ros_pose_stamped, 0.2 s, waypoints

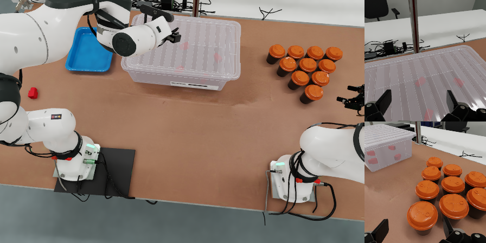R 352 -725 193, 57 59 -57, 72 -69 0, 88. L 481 114 359, 77 -26 -58, -32 -95 0, 89. Camera -202 -2 1038, 37 2 -93, 9 -100 1
right_pose: {position: {x: 0.3521, y: -0.7250, z: 0.1932}, orientation: {x: -0.814, y: -0.347, z: -0.429, w: 0.180}}
right_gripper: {position: 0.0884}
left_pose: {position: {x: 0.4814, y: 0.1144, z: 0.3591}, orientation: {x: 0.876, y: -0.145, z: 0.453, w: 0.075}}
left_gripper: {position: 0.0888}

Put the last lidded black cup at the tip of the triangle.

right_pose: {position: {x: 0.3532, y: -0.7270, z: 0.1895}, orientation: {x: -0.816, y: -0.348, z: -0.426, w: 0.180}}
right_gripper: {position: 0.0889}
left_pose: {position: {x: 0.4815, y: 0.1143, z: 0.3594}, orientation: {x: 0.877, y: -0.145, z: 0.453, w: 0.076}}
left_gripper: {position: 0.0894}
